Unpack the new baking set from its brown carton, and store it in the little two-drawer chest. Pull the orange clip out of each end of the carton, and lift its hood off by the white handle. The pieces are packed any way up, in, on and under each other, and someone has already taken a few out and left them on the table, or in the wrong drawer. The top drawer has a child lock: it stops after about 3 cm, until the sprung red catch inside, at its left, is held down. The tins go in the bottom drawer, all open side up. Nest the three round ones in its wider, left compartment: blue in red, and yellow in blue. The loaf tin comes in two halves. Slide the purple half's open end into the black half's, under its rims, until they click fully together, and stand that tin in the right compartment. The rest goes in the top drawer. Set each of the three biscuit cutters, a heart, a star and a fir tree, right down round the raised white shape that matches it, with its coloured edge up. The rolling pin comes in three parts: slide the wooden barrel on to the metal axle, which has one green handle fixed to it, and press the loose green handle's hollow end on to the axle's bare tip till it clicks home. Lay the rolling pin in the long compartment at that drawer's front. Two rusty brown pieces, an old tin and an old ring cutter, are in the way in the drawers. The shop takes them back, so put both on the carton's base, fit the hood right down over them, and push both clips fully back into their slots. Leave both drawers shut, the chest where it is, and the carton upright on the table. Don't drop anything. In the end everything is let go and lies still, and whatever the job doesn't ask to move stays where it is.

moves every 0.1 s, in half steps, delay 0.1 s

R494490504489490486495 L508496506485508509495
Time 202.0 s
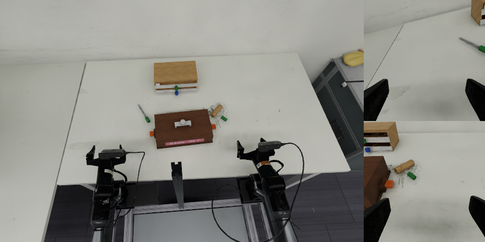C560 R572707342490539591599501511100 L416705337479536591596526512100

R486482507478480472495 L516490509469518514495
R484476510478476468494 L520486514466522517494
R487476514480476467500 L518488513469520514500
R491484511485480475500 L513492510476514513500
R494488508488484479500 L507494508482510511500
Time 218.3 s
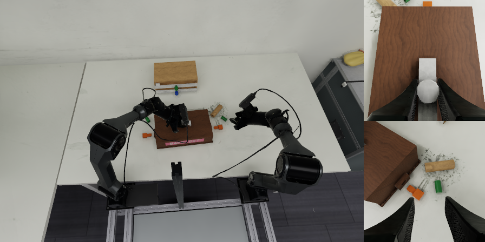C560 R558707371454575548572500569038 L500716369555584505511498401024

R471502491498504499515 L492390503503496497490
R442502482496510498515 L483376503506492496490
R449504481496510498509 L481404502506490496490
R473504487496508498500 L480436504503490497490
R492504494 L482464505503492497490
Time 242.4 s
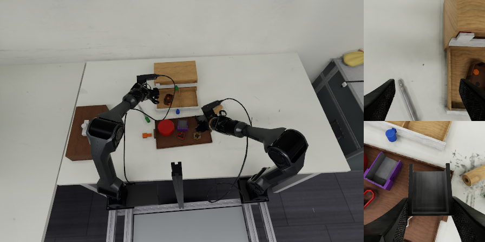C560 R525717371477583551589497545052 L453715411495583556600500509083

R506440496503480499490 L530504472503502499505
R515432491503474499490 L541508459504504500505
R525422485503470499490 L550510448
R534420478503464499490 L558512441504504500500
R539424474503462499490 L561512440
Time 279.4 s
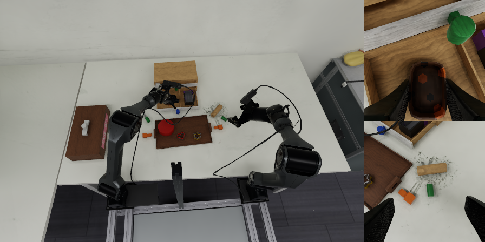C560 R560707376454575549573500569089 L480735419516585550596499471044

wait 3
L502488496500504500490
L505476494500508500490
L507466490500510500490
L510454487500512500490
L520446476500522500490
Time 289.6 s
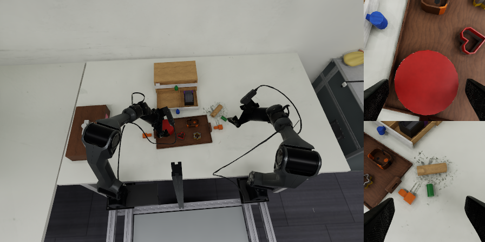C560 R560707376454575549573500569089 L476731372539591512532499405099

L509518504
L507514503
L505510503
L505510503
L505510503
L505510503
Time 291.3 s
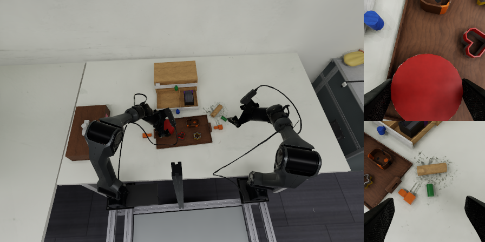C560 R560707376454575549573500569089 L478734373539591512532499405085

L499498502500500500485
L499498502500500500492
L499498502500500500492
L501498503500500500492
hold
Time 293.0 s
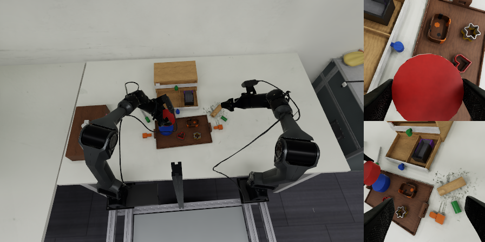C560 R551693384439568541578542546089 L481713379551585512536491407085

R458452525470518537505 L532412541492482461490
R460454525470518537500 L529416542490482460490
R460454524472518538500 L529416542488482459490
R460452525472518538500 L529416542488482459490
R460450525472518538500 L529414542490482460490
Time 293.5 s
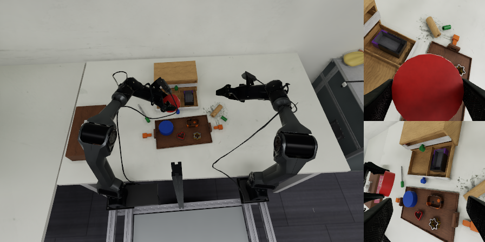C560 R543682390428558538568570521094 L487694389571569515543475413085

R459448527472518538500 L528414544490484460490
R459448527472518538500 L528412544490484460490
R459448527472518538500 L528412544488484459490
R459448527470518537500 L528412544489482457490
R459450527470518537505 L526410545491482458490
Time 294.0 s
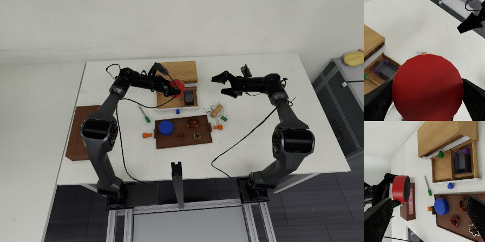C560 R535672395421546539549587496094 L492678398585550520544458420085

R461450528472518536505 L526410545491482458490
R462450529472520536500 L525408547491484458490
R463450532472520536500 L524408548491482458490
R464450534472522536500 L522408548490482460490
R464448536472522536500 L522408548490482460490
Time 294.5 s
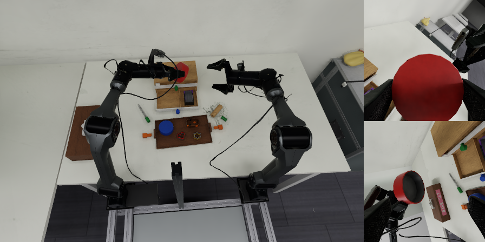C560 R528664399416536541527593475098 L497663406592530526539444427085

R464448536472524538500 L524402553490480456490
R464448536472524538500 L529396555489480453490
R466450535472524538500 L522426539492486465490
R466450535472522536500 L510456520494490480490
R465446539471524539500 L504480506498496490490
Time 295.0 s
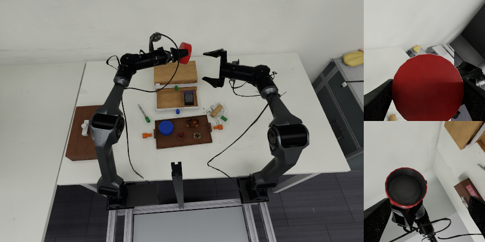C560 R520653405416522549496588452098 L501647416593508536531430435085

R462442540468526540500 L503488503500496496490
R474458532478520529500 L504490502
R486476520488512516500 L504490502
R497492512497504505500 L502490501
R499498511 L500492500
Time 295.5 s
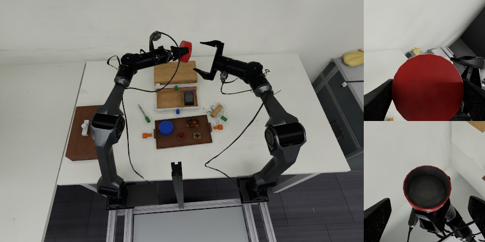C560 R515646409418515555475578442098 L502646417593507537531430436085

R498498508 L498494499
R498496508 L499496497
R499496506 L499496497
hold
hold
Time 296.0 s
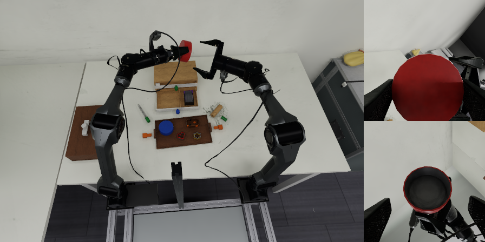C560 R515646410418515555475578442098 L502646417593506537531430436085

hold
hold
hold
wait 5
R483502512
R469504523503498499500
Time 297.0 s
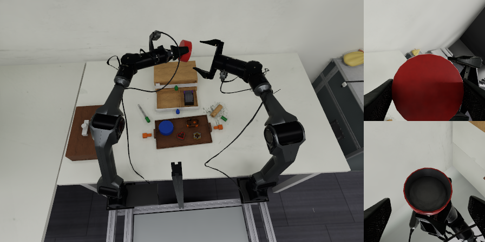C560 R515646411418515556475578442098 L502645417593506537531430436085

R469506525
R470508522
R475506517
R477504516
R486504511
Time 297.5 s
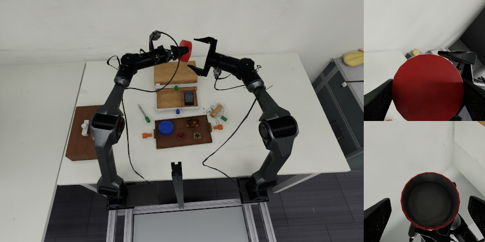C560 R508646416418514555475578443098 L502645417593506537531430436085

R487504509
R488504508
R487504509
R485504509
R488506508
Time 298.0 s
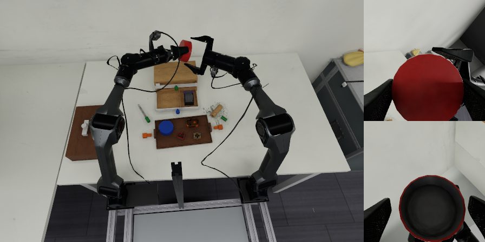C560 R506647418418514555475578443098 L502645417593506537531430436085

R493504506
R497504503
hold
hold
R501502498502498496492
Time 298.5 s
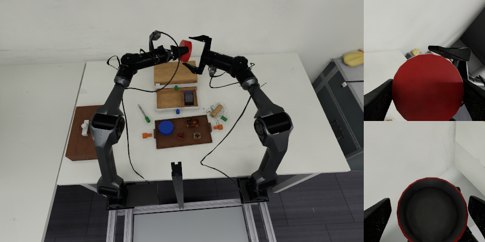C560 R504647418418514555475578443098 L502645417593506537531430436085

R501502498502498496492
R501502498501498498485
R499502497501500498485
R501500498500500500485
R501500498500500500485
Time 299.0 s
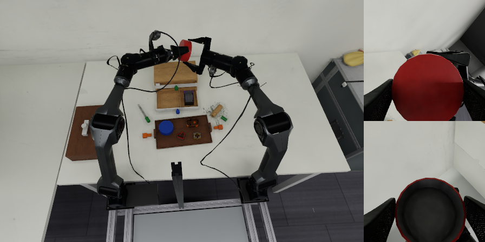C560 R504648418418515555476579443084 L501645417592506538531430436085

R501500498500500500492
R501500498500500500492
R501500498500500500492
hold
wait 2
L502502501500500500514
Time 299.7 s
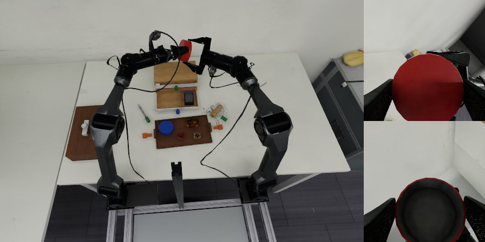C560 R504648418418515555476579443084 L501645417592506538531430436085

L500500500500500500513
L500502500500500500509
R500496500 L500502500
R500494500 L499500502
R500496500
R500496500
R500496500
R500496500 L481500493
R500496500 L463498485
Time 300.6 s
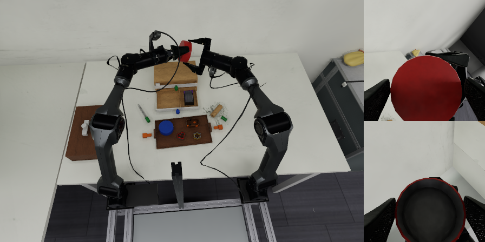C560 R504648418418515555476578443084 L501645417592506538531429436096

L441496475
L424492469
R491498500506498487490 L422524464496494514500
R479500502511496476490 L426558459490488526500
R470508504512494468490 L434578461486484535500
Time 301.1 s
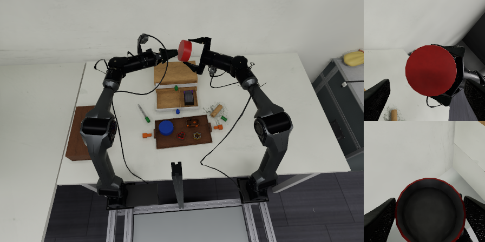C560 R504646418418517555481582446084 L487648411590512541537429440096

R463526505510494463490 L439586465484484539500
R459540508509494462490 L438584472485482537500
R459546508510496460490 L436582472485480537500
R459550508510496460490 L433582473485478537500
R459554508510494460490 L434580472485478537500
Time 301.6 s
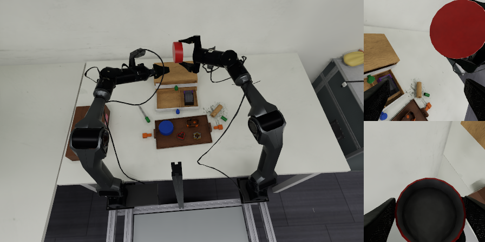C560 R496649418421530554502589454084 L477663404581536546558435451096

R461558508510494459490 L434580472485480537500
R463564509511494457490 L434580472483480536500
R465570508512496455490 L433580473483480536500
R467572509512496455490 L433580473485478537500
R472574509514496456490 L431580473485478537500
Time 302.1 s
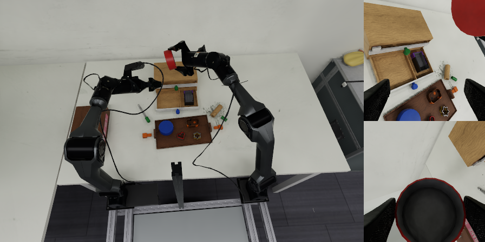C560 R488659419429546554530588464084 L465679398563560550578447466096

R474576508514494456490 L432580471485480537500
R478578510514494456490 L432578471485480537500
R479578508514496456490 L433576469486480535500
R481584509516496452490 L435576470488480536500
R481588509517494448490 L435576470487480538500
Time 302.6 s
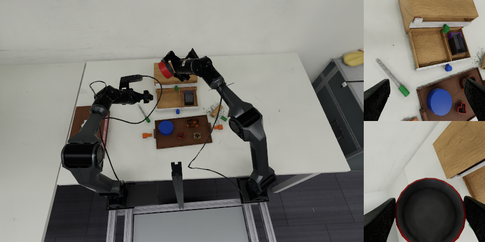C560 R482674419444561556560577476084 L450696390536579549593468484096

R484588510518494451490 L435574470487482538500
R487586509517494453490 L435572470487482538500
R491590509518496451490 L431578468486480540500
R491596509520494447490 L427582466485478542500
R494600508520494447490 L448558478491486529500
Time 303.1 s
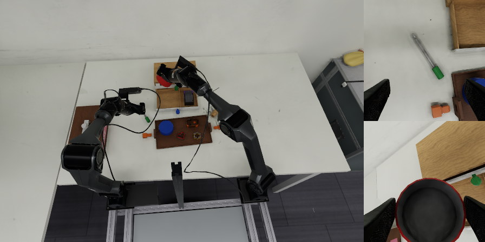C560 R479690420462569562583555490084 L437712383507590543600492500096

R495600506517494448490 L471534491495494515500
R497610507520494443490 L491514500499500506500
R499618506522494438490 L497510503
R501620507523494436490 L499510502
R504618506523494436490 L499510502
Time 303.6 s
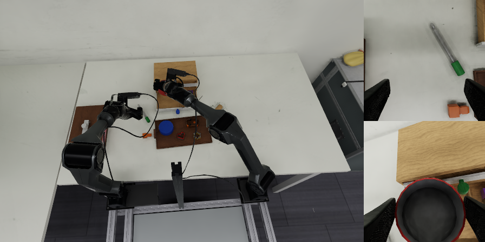C560 R477710420485569570598520502084 L434715382500591541600499503096

R506580505516496457490 L500508500
R506538505508498477490 L498506499
R505508504505500494490
R506500505
R506500505
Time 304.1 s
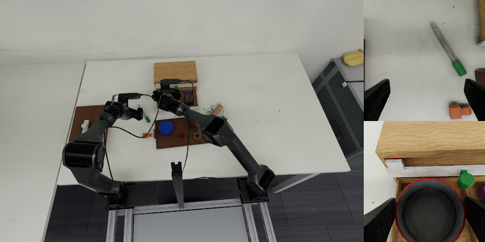C560 R477720420494567574600502506084 L434716382499591541600500503096

R506502505
R505502503
R504504502
R504504502
hold
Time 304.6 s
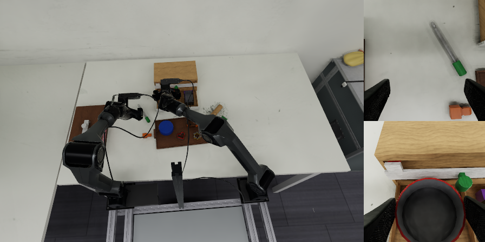C560 R477720420495566575600501506084 L434716382499591541600500503096

R503504499
hold
hold
hold
hold
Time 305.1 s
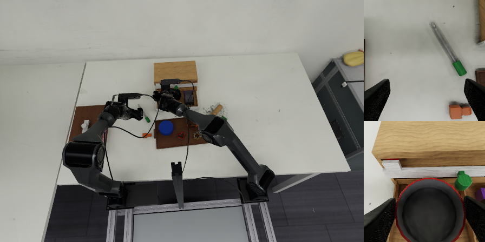C560 R478721420496567574600500506084 L434716382499591541600500503096

hold
R501508503
R501520503
R501518503
R498522504
R497526503
R496530500
R497526501
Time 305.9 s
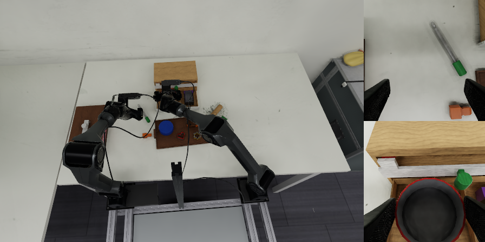C560 R478723421496566575600501505084 L434716382499591541600500503096

R497526501
R496524500
R496526500
R497528501
R498524499
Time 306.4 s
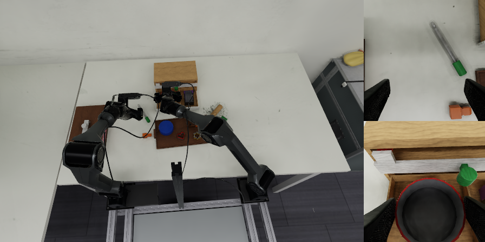C560 R478726421496566575600501505084 L434716382499591541600500503096

R498518499
R498512499
R496510500
R496510500
R496510500
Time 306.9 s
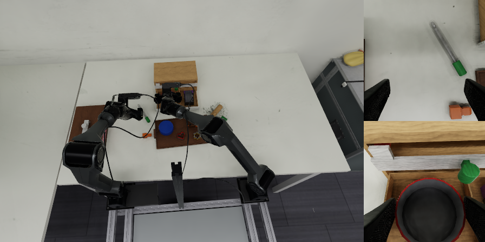C560 R478728421496566575600501505084 L434716382499591541600500503096

R497506501
hold
hold
hold
hold
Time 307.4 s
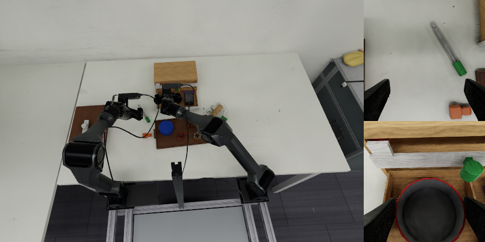C560 R478729421495566575600501506084 L434716382499591541600500503096

hold
R500500500500502500514
R498500499500502500512
R500500500500502500508
hold
R503504497
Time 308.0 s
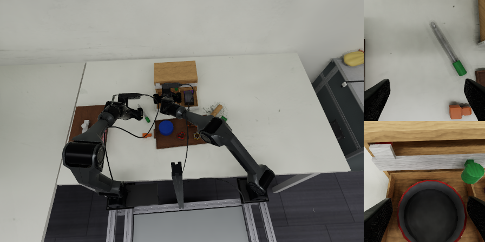C560 R477728421495566575600501506095 L434716382499591541600500503096

R503502497
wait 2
R502486477
R502468457
R507450451494500508500 L530504492500508500500
R505432452490500517500 L561508482500520500500
R507430466482502529500 L580510475500526500500
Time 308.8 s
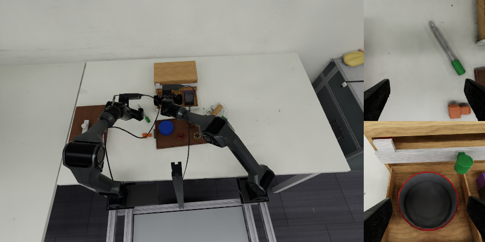C560 R479723414494568573600504504095 L437717381501592540600500498096

R509434476477504536500 L582508474500526500500
R511440485474504541500 L582504476503526499500
R512444488474504541500 L581502478503526499500
R512444488476502542500 L582502476503526497500
R509444486476502542500 L582502476503526499500
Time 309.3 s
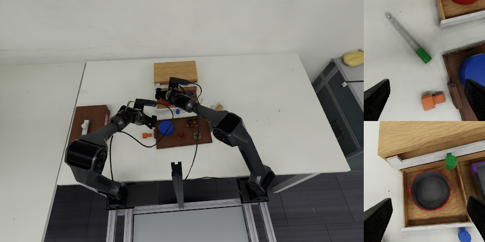C560 R481712411481576562596527496095 L453720376508592538598500480096

R508442488476502542500 L582504476503526499500
R508440488476502542500 L582506476503526499500
R508438488478502543500 L584510475501526498500
R510438487478502543500 L585512473500526500500
R510438487478504543500 L559508483500518500500
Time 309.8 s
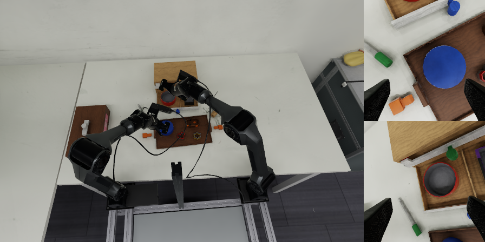C560 R483701408461578549584551484095 L469722370516592537592500461096

R510436487475504544500 L533500495501508498500
R511436485475504544500 L515492505
R514438484474502541500 L509490509
R512440484474502541500 L507490508
R512442484475504539500 L506492507
